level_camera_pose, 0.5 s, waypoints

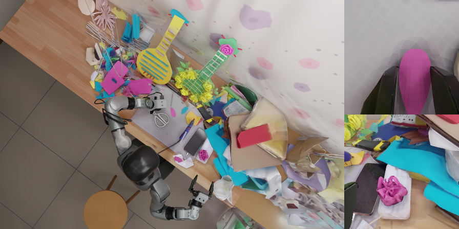R 165 1189 -248, 38 26 89, 91 6 -41, 82. L -77 1349 153, 44 90 0, 4 -2 -100, 25. Camera 1373, 0 100 8, 100 0 0
R541797188538526589591506459082 L481837288544590500504498400025

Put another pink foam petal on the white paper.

L492832257538590479458497409020
